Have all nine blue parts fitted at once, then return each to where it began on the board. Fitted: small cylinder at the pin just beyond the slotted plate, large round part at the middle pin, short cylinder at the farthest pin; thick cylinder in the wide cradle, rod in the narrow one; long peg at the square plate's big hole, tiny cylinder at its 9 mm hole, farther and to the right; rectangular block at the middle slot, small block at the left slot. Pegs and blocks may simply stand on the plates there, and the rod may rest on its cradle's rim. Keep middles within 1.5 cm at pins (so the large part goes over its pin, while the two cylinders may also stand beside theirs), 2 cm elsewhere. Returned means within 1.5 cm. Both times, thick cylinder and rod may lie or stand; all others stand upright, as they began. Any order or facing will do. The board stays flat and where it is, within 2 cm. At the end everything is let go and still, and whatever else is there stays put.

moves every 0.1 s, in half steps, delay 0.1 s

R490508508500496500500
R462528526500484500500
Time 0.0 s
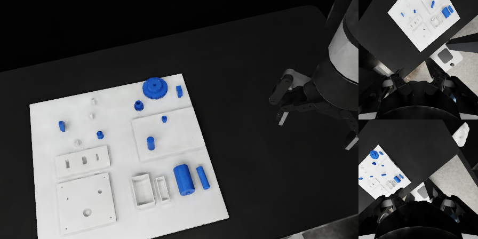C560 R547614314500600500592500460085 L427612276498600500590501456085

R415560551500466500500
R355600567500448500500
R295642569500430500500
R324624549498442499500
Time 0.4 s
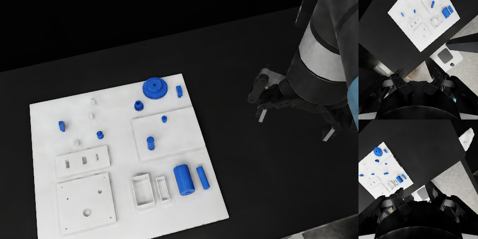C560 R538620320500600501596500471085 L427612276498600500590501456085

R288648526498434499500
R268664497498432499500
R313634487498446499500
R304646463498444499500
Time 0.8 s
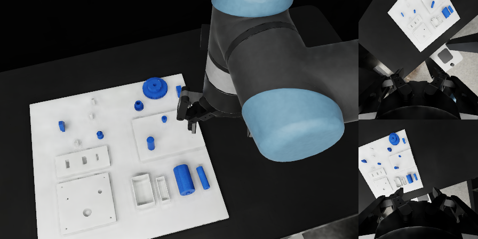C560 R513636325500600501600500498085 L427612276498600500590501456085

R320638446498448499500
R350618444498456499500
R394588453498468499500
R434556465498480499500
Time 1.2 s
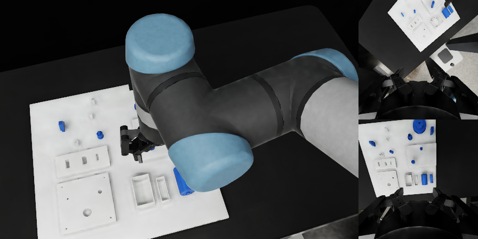C560 R492652321500600501598500519085 L427612276498600500590501456085

R466534478498488499500
R484520486498494499500
R493512490
R499508493
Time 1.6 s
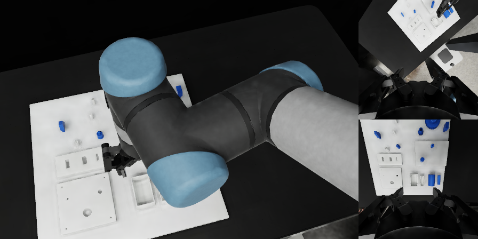C560 R486656318500600501597500525085 L427612276498600500590501456085

R500506496
R502504496
hold
hold
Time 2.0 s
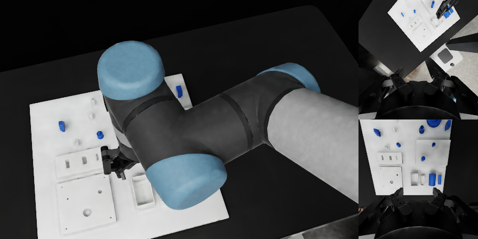C560 R485657317500600500597500526085 L427612276498600500590501456085

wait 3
R496514533
R489552605
R487596672
R490610689
R495592654
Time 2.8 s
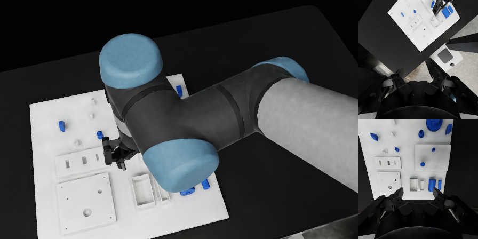C560 R484663326500600499597500526085 L427612276498600500590501456085

R498564605
R501536560
R501518531
R501508518
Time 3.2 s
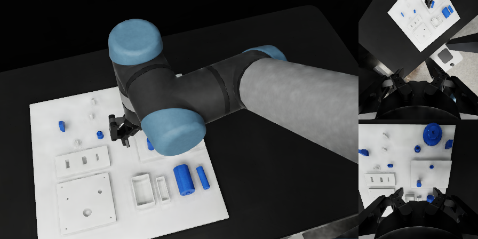C560 R484672341500600499597500526085 L427612276498600500590501456085

R501502512
R501500507
R500498504
hold
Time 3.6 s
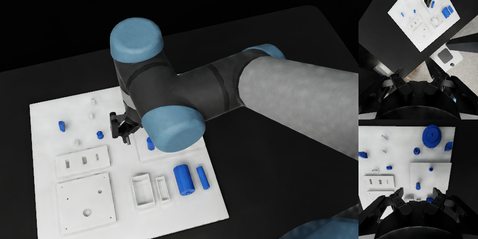C560 R484673343500600500597500526085 L427612276498600500590501456085

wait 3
R499514497
R501544498
R501558498
R501554498
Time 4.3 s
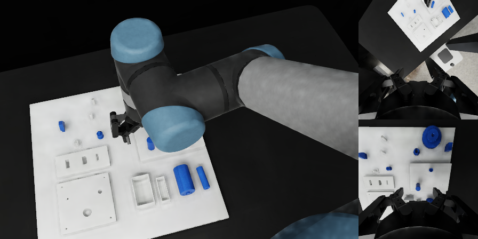C560 R484674343500600500597500526085 L427612276498600500590501456085

R502540496
R502524496
R502514496
R502508496
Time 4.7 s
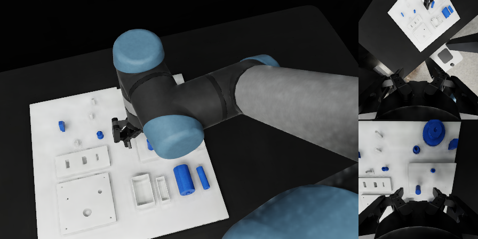C560 R484679343500600500597500526085 L427612276498600500590501456085

R502506496
R501504498
hold
hold
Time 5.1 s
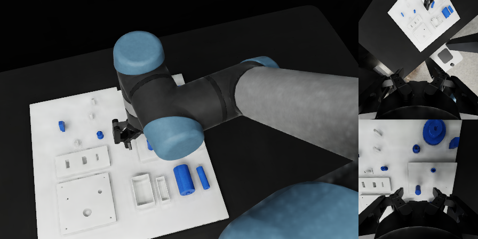C560 R484680343500600500597500526085 L427612276498600500590501456085

hold
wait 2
R500500500500500500460
R500500500500500500460
R500500500500500500460
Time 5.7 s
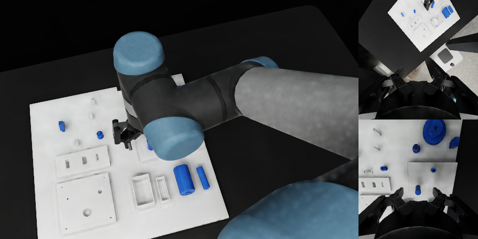C560 R484680343500600500597500526085 L427612276498600500590501456085

hold
R500500500500500500460
R500500500500500500460
R500500500500500500460
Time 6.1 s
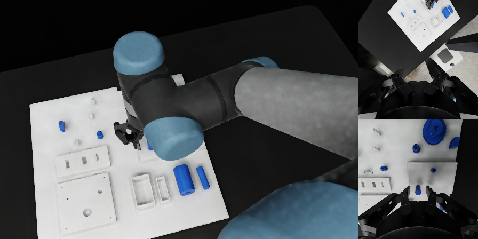C560 R484680343500600500597500526046 L427612276498600500590501456085

R500500500500500500460
R500500500500500500460
R500500500500500500470
R500500500500500500484
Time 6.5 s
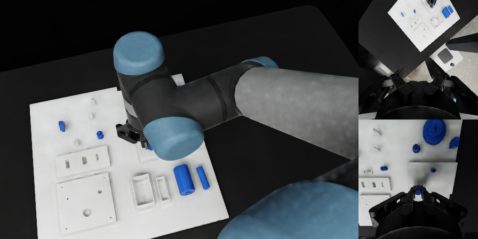C560 R484680343500600500597500526015 L427612276498600500590501456085

R500500500500500500485
R500500500500500500485
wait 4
R500488500
R500476500
R500464500
R500454500
R499448502
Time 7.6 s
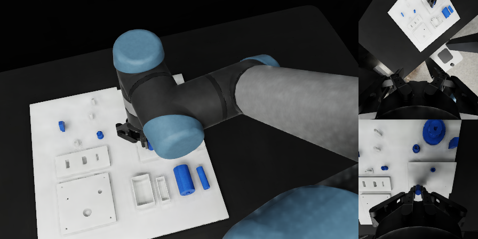C560 R484678343500600499597500526015 L427612276498600500590501456085

R499454502
R499464502
R499474502
R498482504
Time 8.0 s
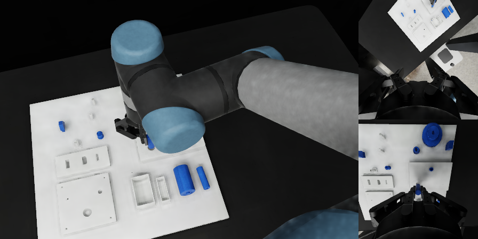C560 R484674342501600499597500526015 L427612276498600500590501456085

R498488504
R498490504
R499494502
hold
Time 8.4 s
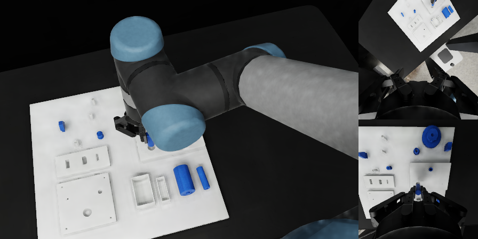C560 R484672343500600500597500526015 L427612276498600500590501456085

hold
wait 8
R480506482
R427512438
R366520375
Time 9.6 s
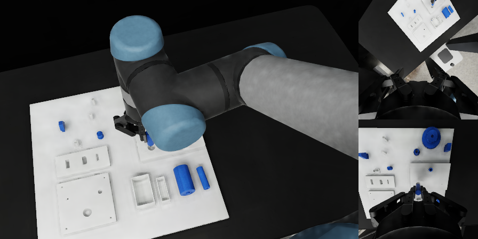C560 R483672342500600500597500526015 L427612276498600500590501456085

R319526314
R346524337
R349524321
R382520345
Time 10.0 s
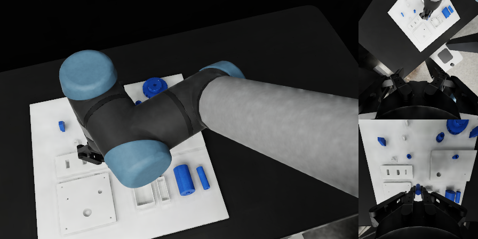C560 R466674326500600500597500525015 L427612276498600500590501456085

R417516385
R447510423
R472508456
R485504475
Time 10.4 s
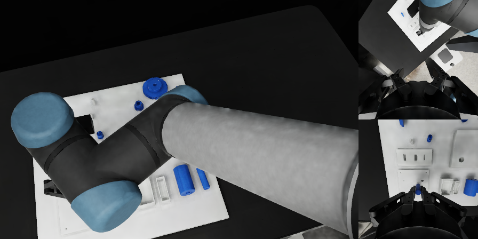C560 R455676311500600500597500525015 L427612276498600500590501456085

R492504488
R495502491
R496502494
hold
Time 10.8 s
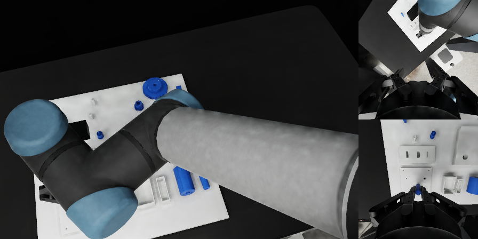C560 R454676309500600500597500525015 L427612276498600500590501456085

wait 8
R501504503
R501506503
R501508503
R501508503
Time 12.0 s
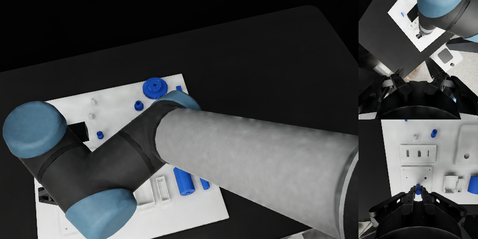C560 R453677308500600500597500526015 L427612276498600500590501456085

R499506502
R502506501
R502504501500500500515
R502502501500500500515
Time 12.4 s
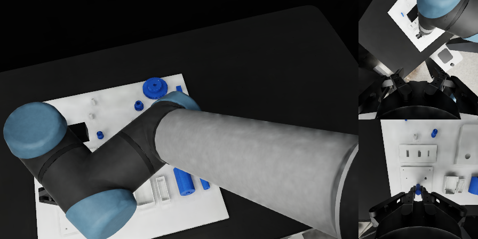C560 R453677309500600500597500526015 L427612276498600500590501456085

R502502501500500500515
R502502501500500500515
R500502500500500500514
hold
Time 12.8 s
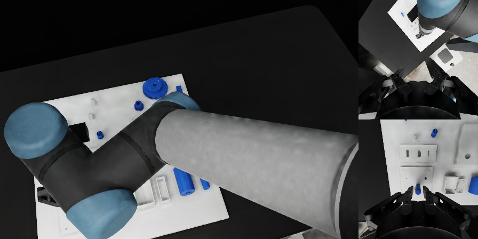C560 R453678309500600500597500526030 L427612276498600500590501456085

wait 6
R500488500
R500476500
R500464500
R499452502
R499446502
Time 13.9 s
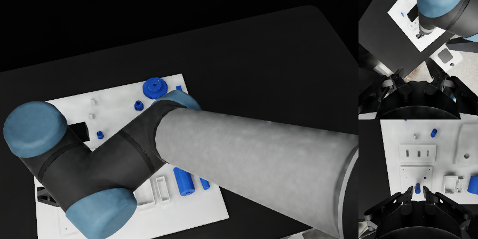C560 R454676308501600499597500526030 L427612276498600500590501456085

R499444502
R499450502
R497462503
R497474503
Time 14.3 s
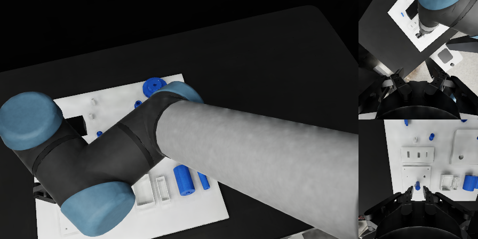C560 R454671308501600499597499526030 L427612276498600500590501456085

R497482503
R499486502
R499488502
R499490502
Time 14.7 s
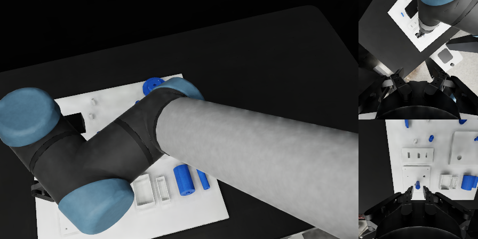C560 R454669308501600499597499526030 L427612276498600500590501456085

R499492502
R499494502
R499496502
hold
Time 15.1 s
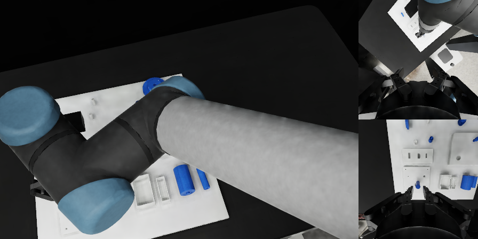C560 R453668309500600500597500526030 L427612276498600500590501456085

hold
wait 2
R494512552
R489538667
R499572781
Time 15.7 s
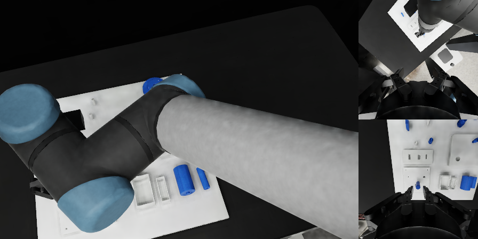C560 R453668311500600500597500526030 L427612276498600500590501456085

R501568756
R507558697
R517556669
R515542610
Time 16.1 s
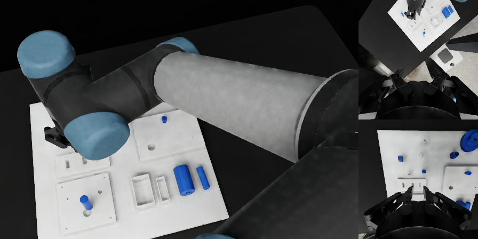C560 R452674339500600500597500526030 L427612276498600500590501456085

R511532576
R509524544
R506516520
R503512508
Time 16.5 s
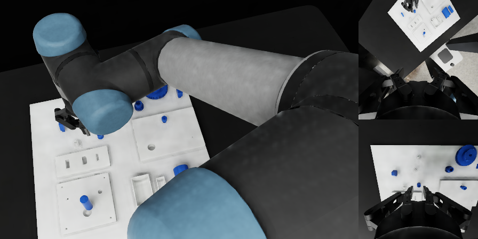C560 R454678350500600500597500526030 L427612276498600500590501456085

R503510503
R502508501
R501506498
R501504498
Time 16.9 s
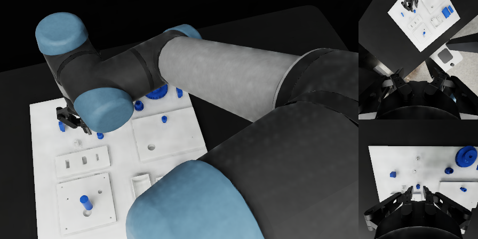C560 R454679351500600500597500526030 L427612276498600500590501456085

hold
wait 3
R499510497
R499530497
R500540496
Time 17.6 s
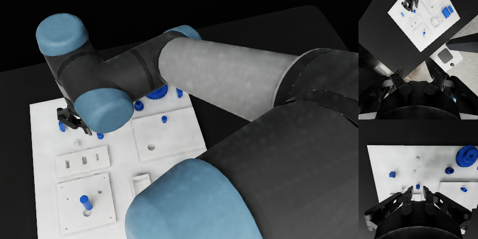C560 R454680351500600500597500526030 L427612276498600500590501456085

R499536497
R499528497
R499516497
R499510497
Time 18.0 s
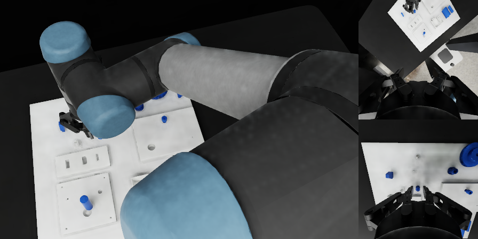C560 R454683351500600500597500526030 L427612276498600500590501456085

R499504497
hold
hold
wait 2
R498500499500500500470
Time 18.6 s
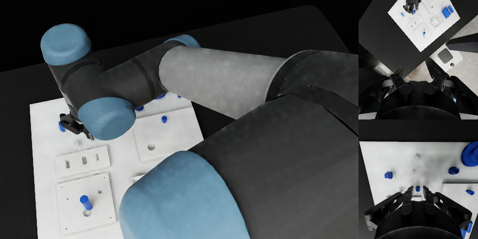C560 R454684351500600500597500526030 L427612276498600500590501456085

R500500500500500500470
R500500500500500500470
hold
R500500500500500500478
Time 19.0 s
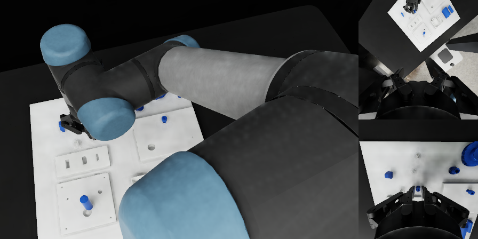C560 R454684351500600500597500526017 L427612276498600500590501456085

R500500500500500500488
R500500500500500500488
R500500500500500500488
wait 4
R500490500
R500482500
R500482500
R499482502
R499484502
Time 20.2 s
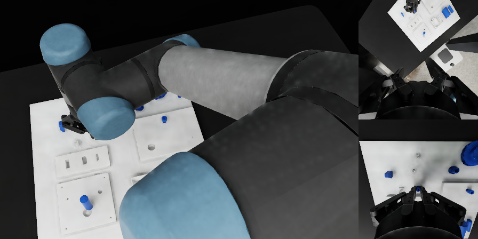C560 R454684350501600499597500526012 L427612276498600500590501456085

R498486504
R498488504
R498488504
R498488504
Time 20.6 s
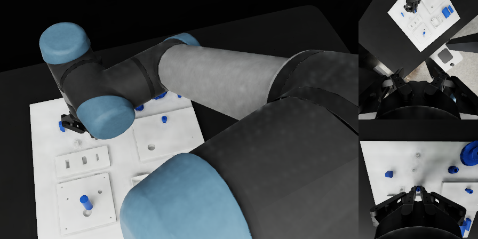C560 R454683350501600499597500526012 L427612276498600500590501456085

R499492502
R499494502
hold
hold
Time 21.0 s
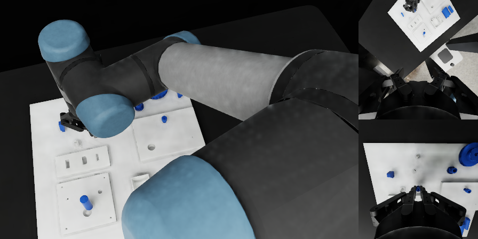C560 R454682351500600500597500526012 L427612276498600500590501456085

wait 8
R475492488
R428470465
R404458451
R415464454
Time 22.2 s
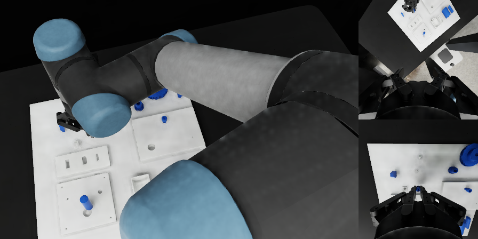C560 R451680349500600500597500526012 L427612276498600500590501456085

R439476465
R465488480
R482496487
R490500493
